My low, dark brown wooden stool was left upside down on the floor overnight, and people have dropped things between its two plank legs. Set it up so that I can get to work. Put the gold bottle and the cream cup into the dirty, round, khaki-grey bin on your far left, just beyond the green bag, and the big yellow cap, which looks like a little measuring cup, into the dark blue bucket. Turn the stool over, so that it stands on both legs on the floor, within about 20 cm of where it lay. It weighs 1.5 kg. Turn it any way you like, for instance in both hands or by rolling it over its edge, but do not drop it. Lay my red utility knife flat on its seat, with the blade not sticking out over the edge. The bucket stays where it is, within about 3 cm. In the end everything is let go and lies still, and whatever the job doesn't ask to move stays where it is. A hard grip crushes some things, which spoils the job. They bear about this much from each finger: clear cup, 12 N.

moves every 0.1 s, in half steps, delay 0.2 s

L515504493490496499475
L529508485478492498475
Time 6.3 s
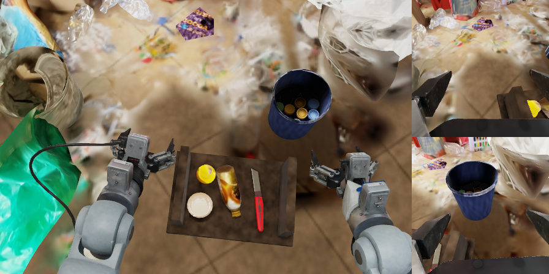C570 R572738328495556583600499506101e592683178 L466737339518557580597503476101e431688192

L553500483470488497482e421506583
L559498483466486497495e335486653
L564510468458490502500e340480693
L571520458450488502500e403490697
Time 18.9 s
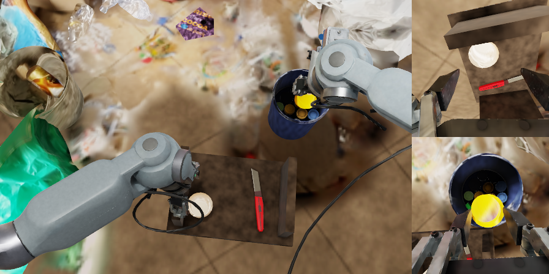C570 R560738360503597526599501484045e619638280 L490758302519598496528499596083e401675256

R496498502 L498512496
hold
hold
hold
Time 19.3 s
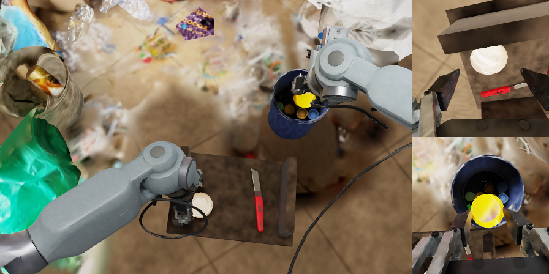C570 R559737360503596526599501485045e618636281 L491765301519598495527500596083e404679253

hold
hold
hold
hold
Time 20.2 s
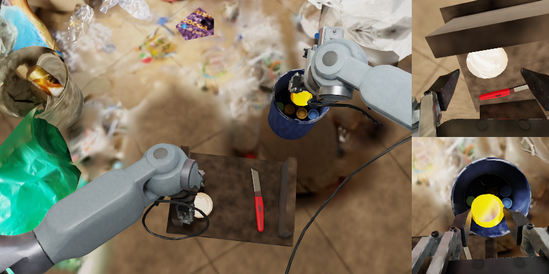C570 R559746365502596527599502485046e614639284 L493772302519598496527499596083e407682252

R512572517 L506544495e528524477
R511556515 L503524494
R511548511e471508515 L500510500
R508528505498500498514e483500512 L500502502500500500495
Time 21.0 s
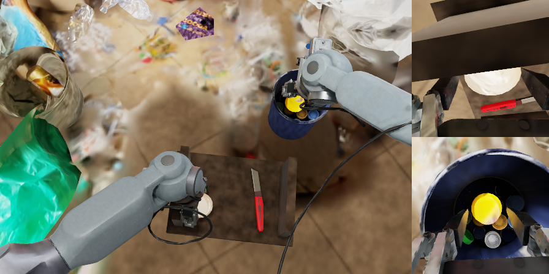C570 R560764370503597526599501485057e604646288 L494781301519598495527500596079e412686249

L500500502500500500495
L500500502500500500495
L500500500500500500495
L500500500500500500495
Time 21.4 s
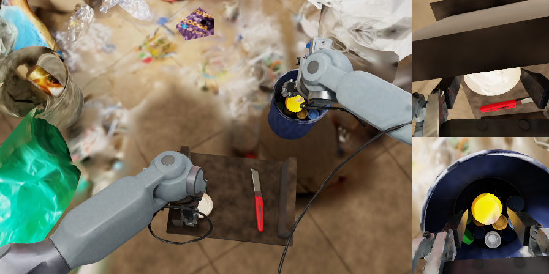C570 R560764370503597526599501485057e604646288 L494781301519598495527500596072e412686249

L500500500500500500495
L500500500500500500495
L500500500500500500495
L500500500500500500495
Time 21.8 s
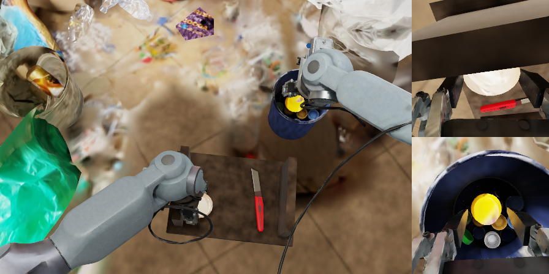C570 R560763370503597526599501485057e604646288 L494781301519598495527500596067e412686249

L500500500500500500495
L500500500500500500495
L500500500500500500508
hold
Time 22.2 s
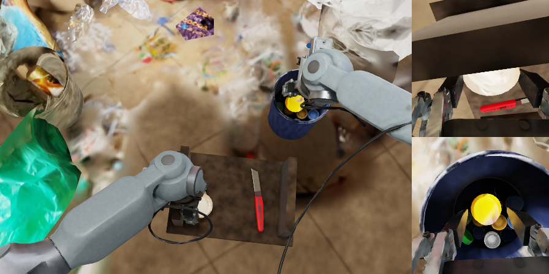C570 R560763370503597526599501485057e604646288 L494781301519598495527500596066e412686249

hold
hold
R499472490 L502468500
R498442480 L502436500
R491402471 L506390505
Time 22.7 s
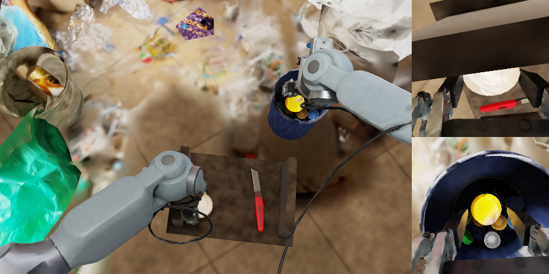C570 R561762369503597526599501485057e607644287 L494779300518598494526501596066e411685250

R483378461 L506364505
R502380456 L505348512e472470528
R524392450 L497348514e473464536
R538428455 L457378540506512505500
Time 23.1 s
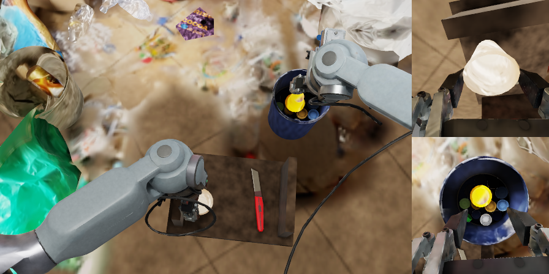C570 R562740363503597526599501484057e617635282 L494755300518598493526502596066e405678256

R529454467 L417408563511522513500
R512482479 L386446578514524519500
R501496492 L378470579512524521500
R494500497e497484508 L374482577510524521500e455426516
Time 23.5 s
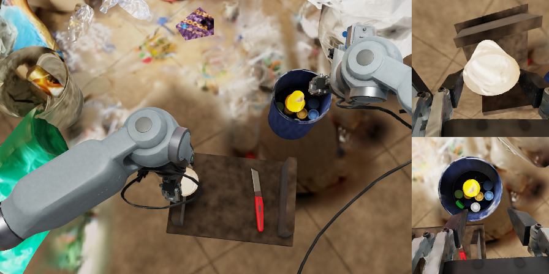C570 R569730356503596526599501485057e626629276 L483736309512599497536499593066e398667264

R496500496e497480510 L371482581510522521500
L371482581510522521500
R496504496 L372482579510522519500
R496504498 L370482580510522519500e469444495
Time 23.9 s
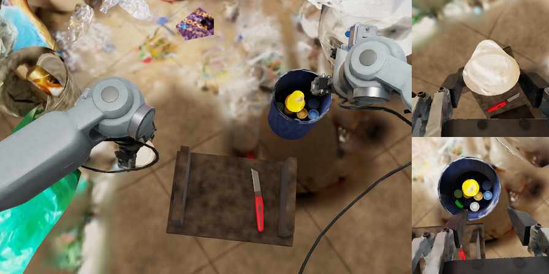C570 R569729356503596526599501485057e626626276 L458732325497600503553498585066e389653267

L370482580510522521500e474446496
Re497480508 L370482580510522521500
Re497478508 L372482577510522519500
R502498502 L368490576510520519500
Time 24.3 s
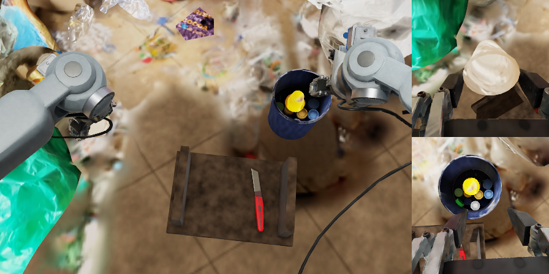C570 R568730355502597526599501485057e626626276 L429727344483598514570502571067e383643266

L368500576508518519500
L374516569505512514500
L379524567505508510500
Re497482506 L402524549503504508500
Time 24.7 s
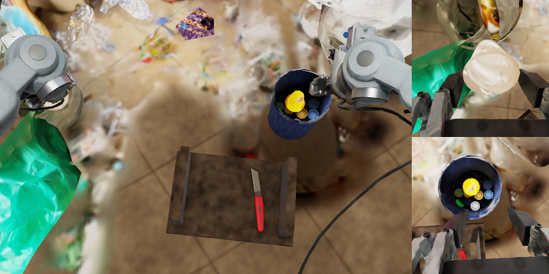C570 R569730356503597526599501485057e626624277 L405727360475594523580506560067e381639265

Re497480508 L433520532501502506500
L471512517
L490504503
hold
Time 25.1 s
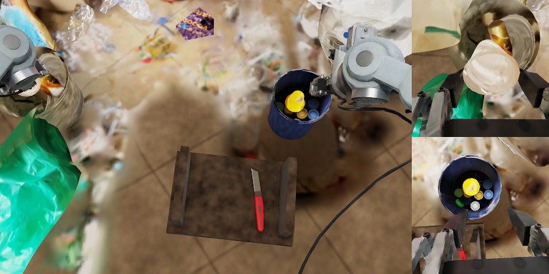C570 R569730356503596526599501485057e626622278 L390731368471592525581509558067e381639266

hold
hold
hold
hold
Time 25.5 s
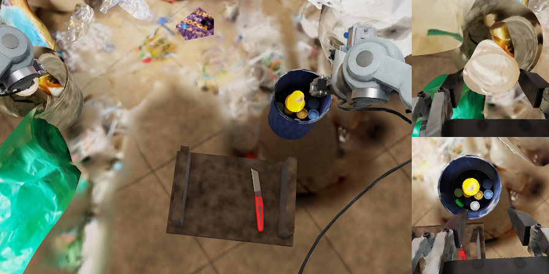C570 R569730356503597526599501485057e626622278 L390731368471592525581509558067e382639266

hold
L498534504
L495566508
L488600501
L482610502
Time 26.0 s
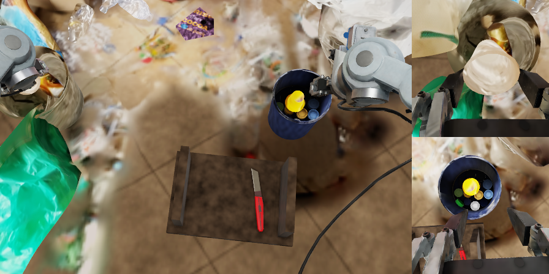C570 R569730356503597526599501485057e625622278 L391734369472592527581508557067e383641267

L482598500
L480582498
L482562500
L486552497
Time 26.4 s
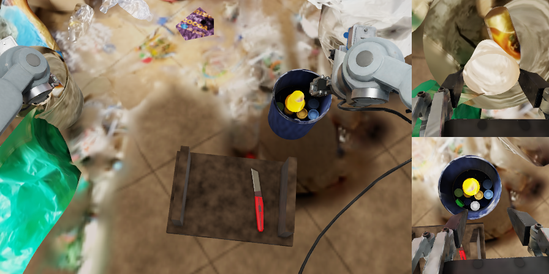C570 R569730356503597526599501485057e625622278 L389755371472592526582508557067e388648271

L490530497500498500514
L492512495500498500513
L492502497498500502509
L492502497
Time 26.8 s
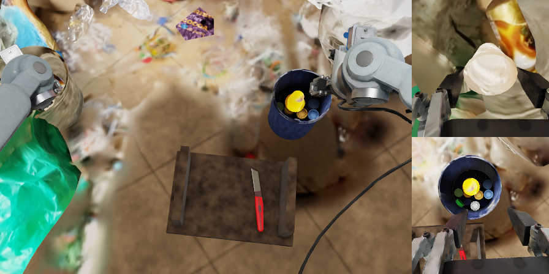C570 R569730356503597526599501485057e625622278 L388762371472593526581508558077e391651273

L494502497
hold
hold
hold
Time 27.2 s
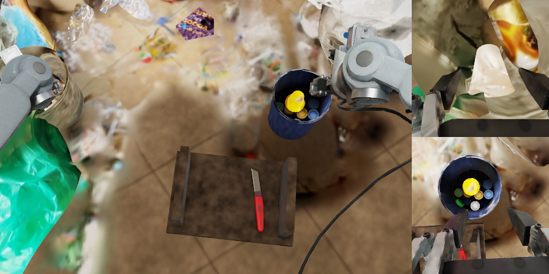C570 R569730356503597526599501485057e625622278 L388762371472592526581509557078e391651273

hold
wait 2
L504470496
L505438494
L518394494
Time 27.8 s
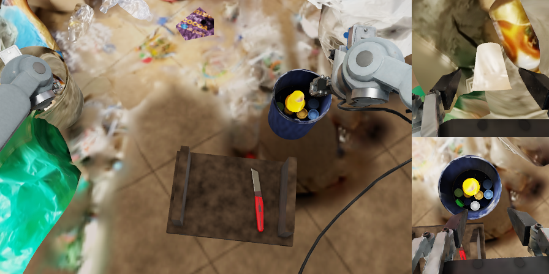C570 R569730356503597526599501485057e625622278 L387761370471592525581510558078e390650272

L531366491
L576386477499508494500
L613418462497514492500
L638464450493518491495
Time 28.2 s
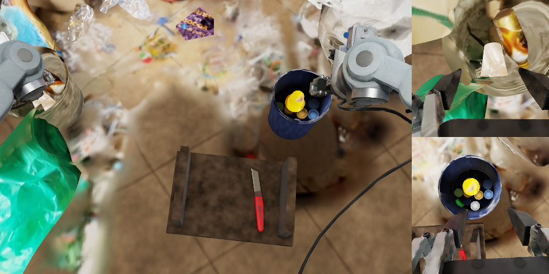C570 R569730356503597526599501485057e625622278 L392739366471593523581510558078e384643268

L640490448491520491495
L642504444491520491495
L643508439489518491495e519532512
L641506440489518491495e526534520
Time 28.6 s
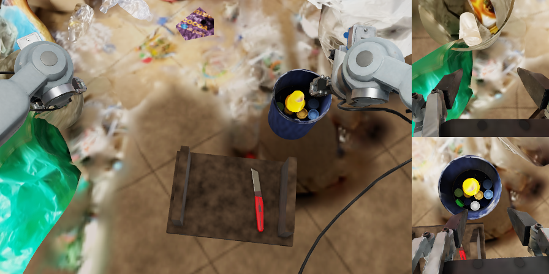C570 R569730356503597526599501485057e625622278 L415735356478595521587509549074e383642267

L644506443491518491495
L637506442491516493495
L641506438489518491495
L639506438489518491495
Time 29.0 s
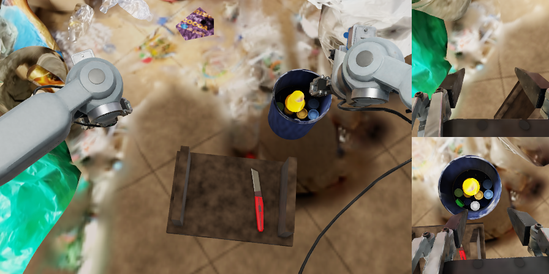C570 R569730356503597526599501485057e625622278 L447737343486598515593507536068e390650272

L637506440489516491495e548518548
L637506440489516491495e555512553
L632502446491518493495
L634504442491518493495
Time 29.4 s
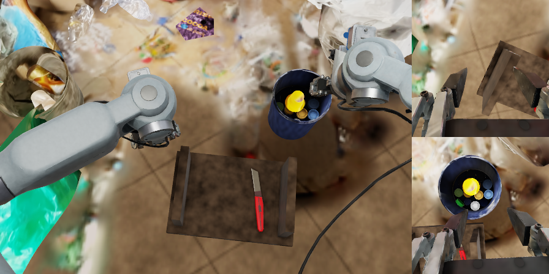C570 R569730356503597526599501485057e625621278 L475739330494600508597504525062e401656281

L633504440491516493495
L633506440489516493495e581512551
L630506445489516493495e587506553
L626514451491516493495
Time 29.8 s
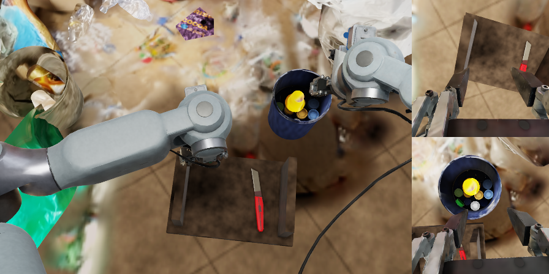C570 R569730356503597526599501485057e625621278 L503740317500600500599500513056e417662290

L626526447489516491495
L597570455492512495495
L563612466496506498495e565522504
L524634476496500502495e542520496
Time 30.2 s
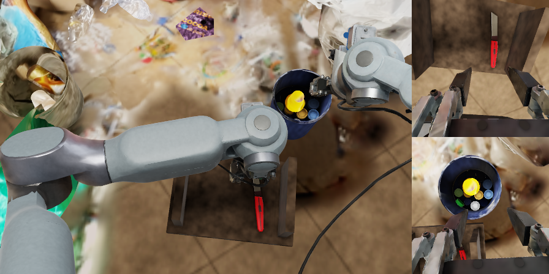C570 R569730356503597526599501485057e625621278 L526744308505600495600495503050e432665295

L503634490498500504495
L496604496
L495574492
L500532500
